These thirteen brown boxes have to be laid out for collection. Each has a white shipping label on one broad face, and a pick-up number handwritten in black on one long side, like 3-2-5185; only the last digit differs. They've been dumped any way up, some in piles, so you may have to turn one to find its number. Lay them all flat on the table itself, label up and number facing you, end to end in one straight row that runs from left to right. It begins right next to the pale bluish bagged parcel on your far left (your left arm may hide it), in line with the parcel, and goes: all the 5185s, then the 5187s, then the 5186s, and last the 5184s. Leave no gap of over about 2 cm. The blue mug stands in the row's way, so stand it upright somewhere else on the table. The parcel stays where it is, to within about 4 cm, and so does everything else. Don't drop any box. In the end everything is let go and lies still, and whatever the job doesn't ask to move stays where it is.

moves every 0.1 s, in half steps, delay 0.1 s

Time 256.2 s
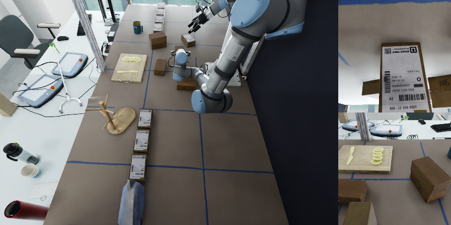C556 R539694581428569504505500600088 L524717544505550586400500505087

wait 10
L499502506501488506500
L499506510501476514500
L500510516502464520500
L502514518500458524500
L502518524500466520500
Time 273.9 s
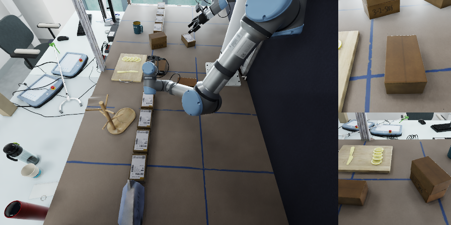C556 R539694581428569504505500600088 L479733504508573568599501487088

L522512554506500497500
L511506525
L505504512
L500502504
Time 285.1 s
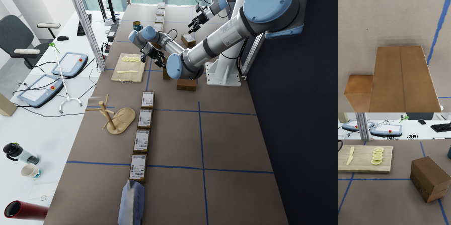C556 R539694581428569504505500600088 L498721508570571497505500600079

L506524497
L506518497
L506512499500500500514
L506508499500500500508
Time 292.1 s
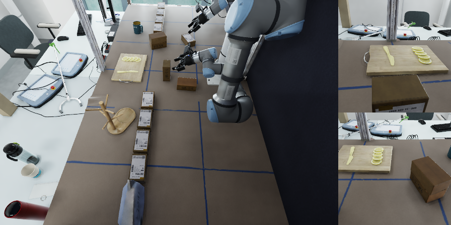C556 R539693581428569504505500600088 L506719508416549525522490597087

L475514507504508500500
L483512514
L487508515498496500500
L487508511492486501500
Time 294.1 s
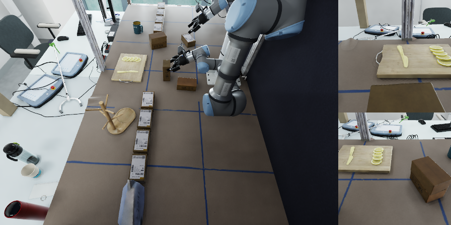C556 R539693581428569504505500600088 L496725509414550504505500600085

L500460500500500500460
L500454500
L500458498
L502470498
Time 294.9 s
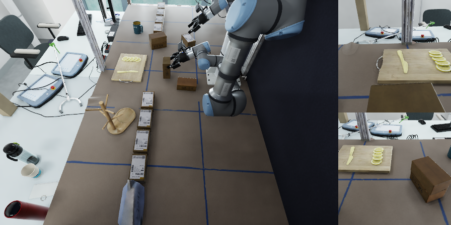C556 R539693581428569504505500600088 L496718509414550504505500600085

hold
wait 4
L498498498502498498490
L489488493511494493490
L478474484522486482490
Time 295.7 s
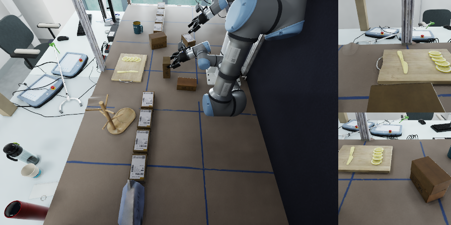C556 R539693581428569504505500600088 L496718509414550504505500600085

L469454475535478472490
L466436465546470461490
L467416455557462452490
L477400450563458447490
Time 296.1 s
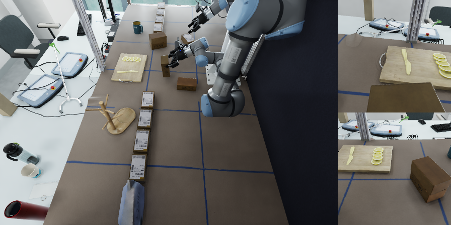C556 R539693581428569504505500600088 L492712506420560505494484599085

L491388447565454445490
L505384445563454445490
L517388448557456448490
L524400455548462455490
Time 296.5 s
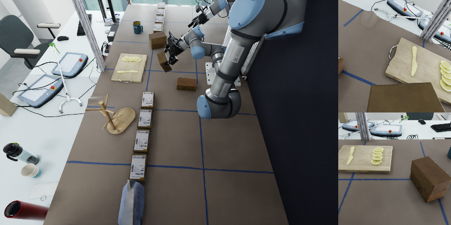C556 R539693581428569504505500600088 L491699499435575509470463588085

L523422466535470466490
L518448478524480477490
L511470487513488487490
L505484493507494493490
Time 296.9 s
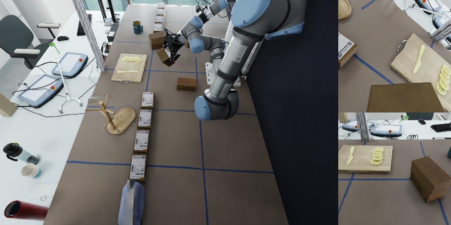C556 R539694581428569504505500600088 L493690495444582514455456578085

L504492498
L502496498
hold
hold
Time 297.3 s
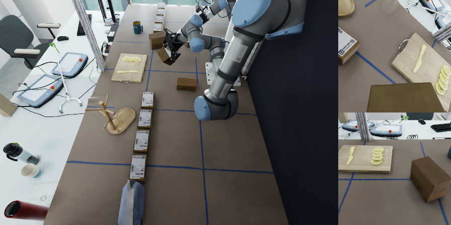C556 R539694581428569504505500600088 L493689495445582514453456577085

hold
L496508502502498498490
L489528509507494493490
L478558518517486484490
L462592526525478473490
L447624529534468462490
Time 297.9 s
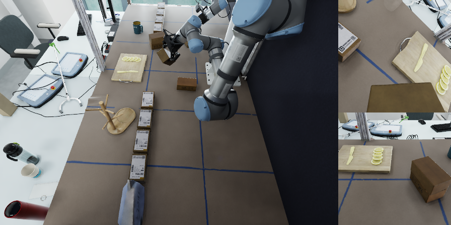C556 R539694581428569504505500600088 L492693496448584516449454573085

L430648525543460451490
L417662514549452443490
L409668495552448436490
L405664471551444431490
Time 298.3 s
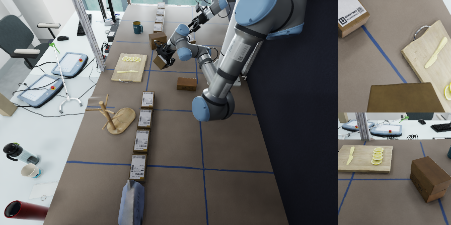C556 R539694581428569504505500600088 L484711499463590524428456553085

L406650445549444429490
L412632422545446427490
L424610403541450428490
L437588390535454432490
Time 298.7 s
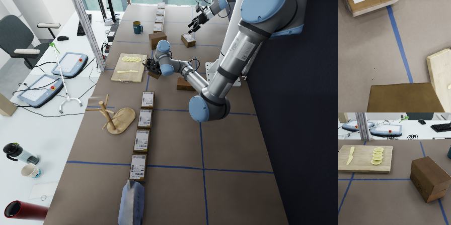C556 R539694581428569504505500600088 L472729492483592537407473526085

L451566388528460439490
L464546397521468450490
L476530420514478462490
L485518447510486477490
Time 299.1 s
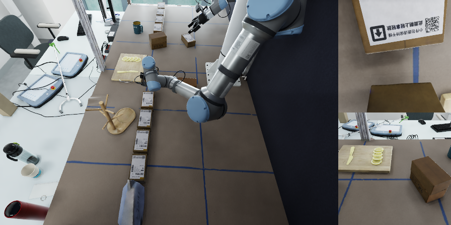C556 R539694581428569504505500600088 L467737480499589546401494509085

L491510469505492487490
L494504484503496494490
L497502492
hold
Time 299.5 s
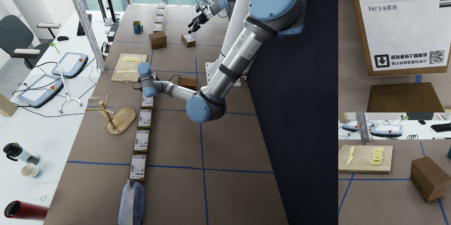C556 R539694581428569504505500600088 L466738476502588548400500505085

hold
hold
hold
hold
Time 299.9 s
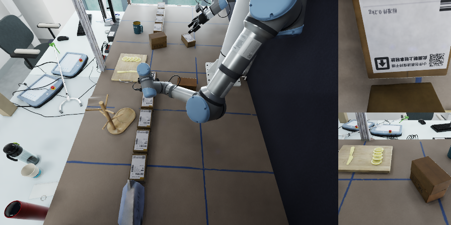C556 R539694581428569504505500600088 L466738476503588548400500505085

hold
L499508492
L498516482
L499522474
L499528466
L501526468
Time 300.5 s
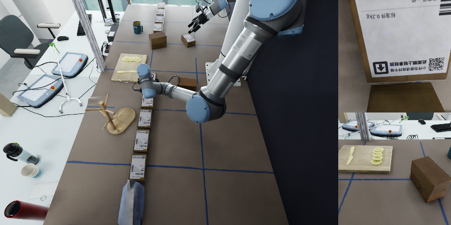C556 R539694581428569504505500600088 L466740474502588548400500505085

L500528476
L500528484
L501526490
L501526494
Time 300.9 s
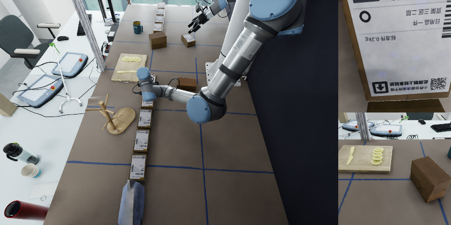C556 R539694581428569504505500600088 L465743471502588548400500505085

L504520500
L504514502
L504508502500500500514
L504504502
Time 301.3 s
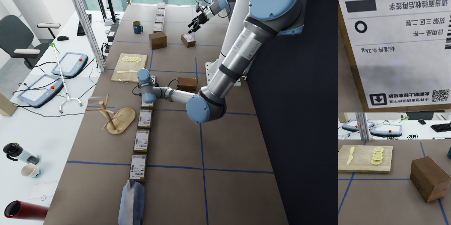C556 R539694581428569504505500600088 L465745471502588548400500505085

L504502502
hold
L503490494
L501478488
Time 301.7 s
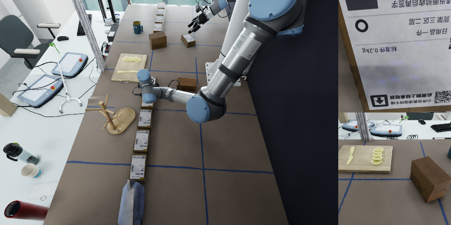C556 R539694581428569504505500600088 L465745471502588548400500505088

L500468482
L498460476
L495454472
L495452472
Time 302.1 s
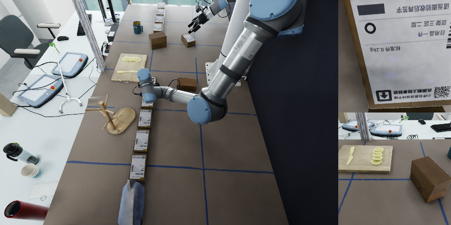C556 R539694581428569504505500600088 L466742469502588548400500505088

L495452472
L495452472
L494462479
L494474482
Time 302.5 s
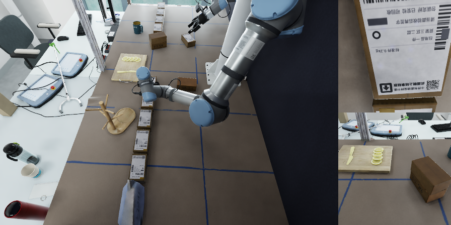C556 R539694581428569504505500600088 L466737466502588548400500505088

L495484488
L495490492
L495492494
L495494494
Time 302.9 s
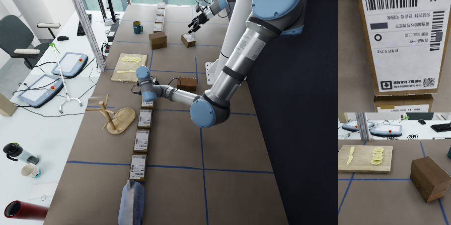C556 R539694581428569504505500600088 L466735466502588548400500505088

L496494496
L498496496
hold
hold
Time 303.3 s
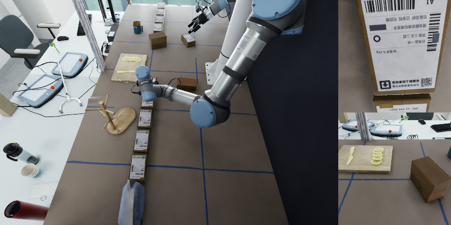C556 R539694581428569504505500600088 L465734465502588548400500505088

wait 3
R498502500498502500500
R496504500494506501500
R492510503486512499500
R486516503476520500500
R481522506466530501500
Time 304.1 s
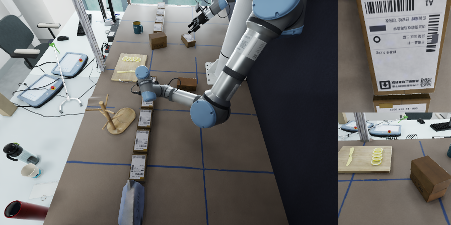C556 R538694581428569504508503600088 L465734465502588548400500505088

R475528509454538501500
R467534511446546501500
R461538516436552500500
R456542521428558501500
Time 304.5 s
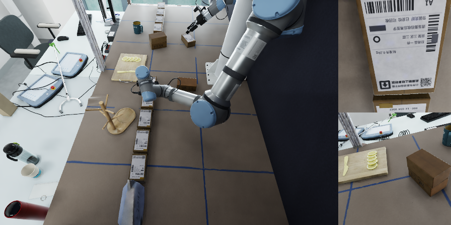C556 R535698582428569502525523594088 L465734465502588548400500505088

R450544525422564502500
R445544532416568500500
R442544538409570499500
R438542544405572499500
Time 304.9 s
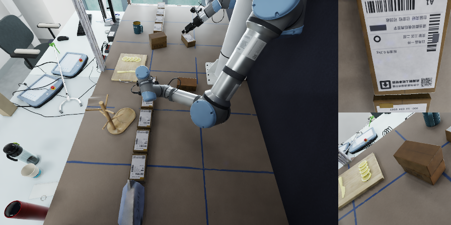C556 R529703585428569498547552571088 L465734465502588548400500505088

R435538553403572500500
R436534561401572498500
R436528567401572498500
R437524573401570496500
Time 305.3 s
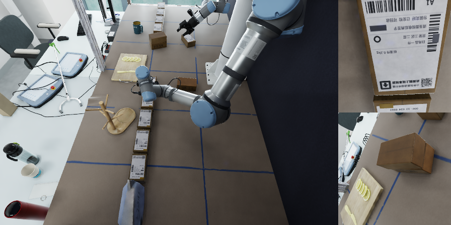C556 R521707591426567492563572528088 L465734465502588548400500505088

R439518576403566496500
R444514580405562495500
R448508582409558495500
R454502581415554494500
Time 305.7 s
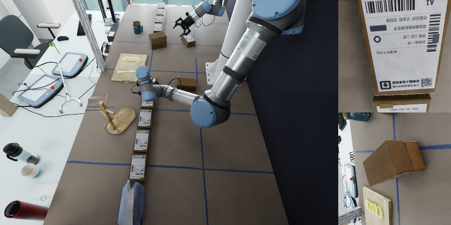C556 R514710600424564486565573479088 L465734465502588548400500505088

R460498578421548494500
R465496574429542493500
R473494567437536494500
R478494559447530495500
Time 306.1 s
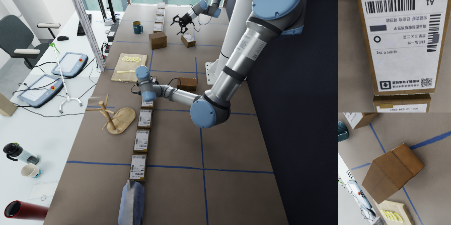C556 R509709609423560481560559445088 L465734465502588548400500505088

R483494548457524496500
R488496537470518497500
R492496525480512498500
R495498515488506497500
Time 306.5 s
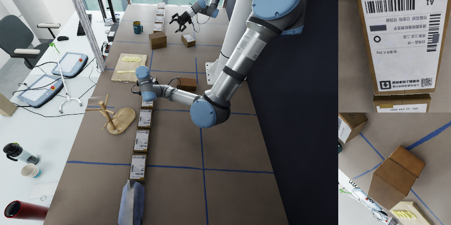C556 R507709614422558478555548432088 L465734465502588548400500505088

R499500508494504499500
R498500504
hold
hold
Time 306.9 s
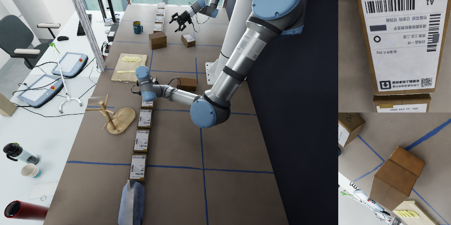C556 R507708615421558478553545428088 L465734465502588548400500505088

R496510504494502499500
R487530511480510498500
R474556523457522494500
R463578534435532492500
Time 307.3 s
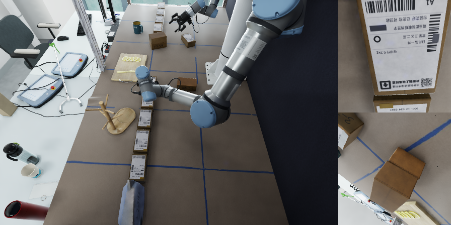C556 R506710617421557477552541425088 L465734465502588548400500505088

R454590543421538490500
R454588547419538490500
R462570542431532491500
R475548529453522493500
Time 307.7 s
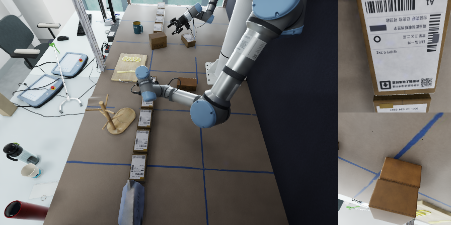C556 R501721622419552472540512409088 L465734465502588548400500505088

R486528518471512495500
R493514507486506497500
R496506500492502499500
hold
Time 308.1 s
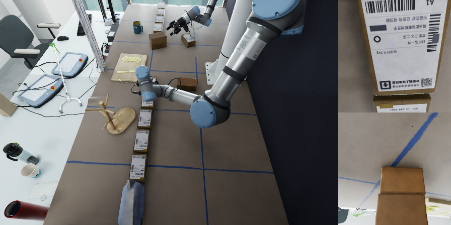C556 R499724624419550470535501406088 L465734465502588548400500505088

hold
hold
hold
hold
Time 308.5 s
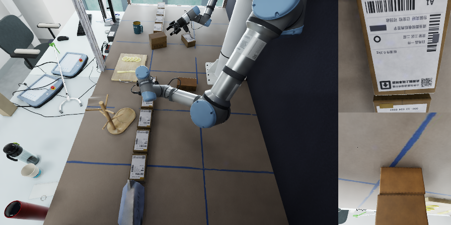C556 R499725624419550470535499406088 L465734465502588548400500505088

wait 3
R496504498508512503500
R492508497515526505500
R489512495519536508500
R487514493523544510500
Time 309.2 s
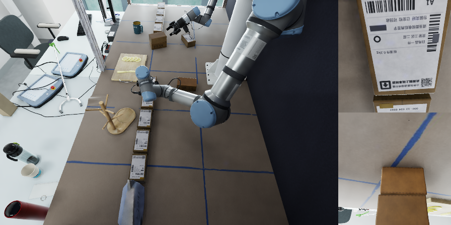C556 R498725624417550477529503404088 L465734465502588548400500505088

R481516490519536508500
R475516488513524505500
R475516486506514503500
R476512498504506502500
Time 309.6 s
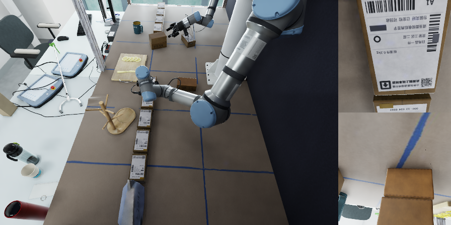C556 R496727623413549491516511402088 L465734465502588548400500505088

R477510510
R481508512498496498500
R483508508494488497500
R482510502487476495500
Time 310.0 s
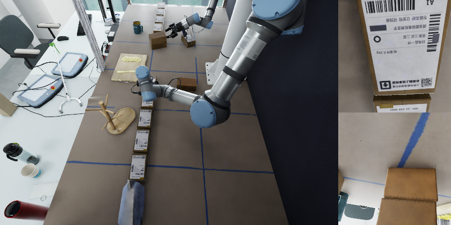C556 R493728623413549493515512402088 L465734465502588548400500505088

R480512496481468494500
R477514492483470496500
R477514488485474495500
R477514486488478497500
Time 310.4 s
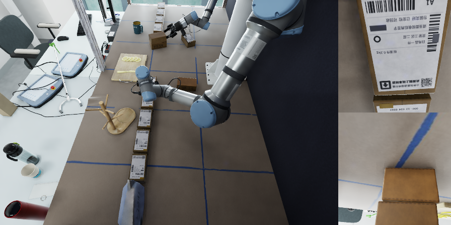C556 R490730623416550479527505404088 L465734465502588548400500505088

R477516486490482497500
R483512490492488497500
R483512492496492498500
R485510493
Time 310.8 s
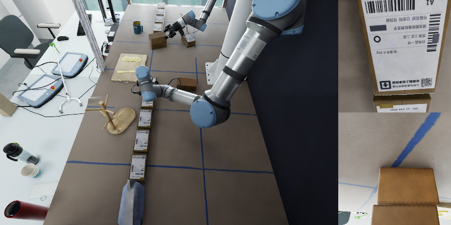C556 R488732621418550471533500406088 L465734465502588548400500505088

R487508495
R492504497
R496502498500500500460
R498498500500500500460
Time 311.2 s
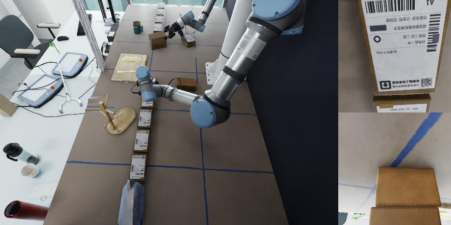C556 R487733620419550470534500406088 L465734465502588548400500505088

R498496502500500500460
R498494502
R500482502500500500460
R500470502500500500460
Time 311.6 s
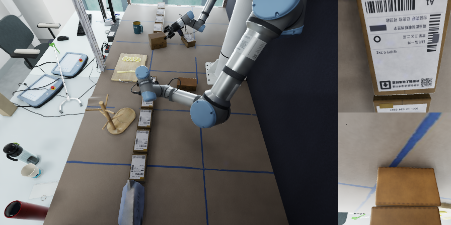C556 R486732620419550470534500406079 L465734465502588548400500505088

R500462502500500500460
R500456502500500500460
R500460502
R500470502
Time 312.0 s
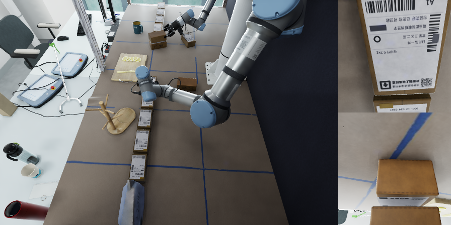C556 R486727620419550470534500406079 L465734465502588548400500505088

R500482502
R500490502
R500496502
hold
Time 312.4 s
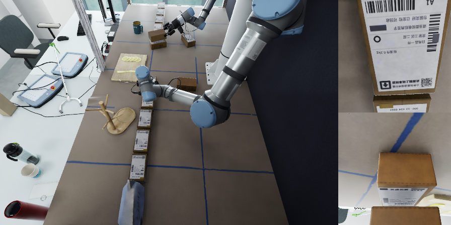C556 R486725620419550470534500406079 L465734465502588548400500505088

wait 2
R497496494498502496490
R487488475489504489490
R474474446480510480490
R459454416467516467490
R449430391457524454490
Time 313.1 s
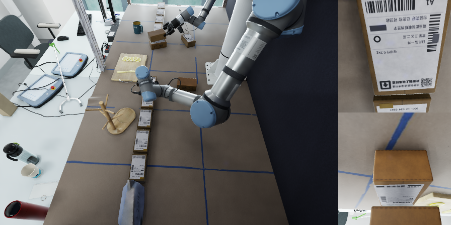C556 R485724618420552470533495406079 L465734465502588548400500505088

R445404375448530443490
R449376370441538434490
R460352377438544428490
R475334388440548424490
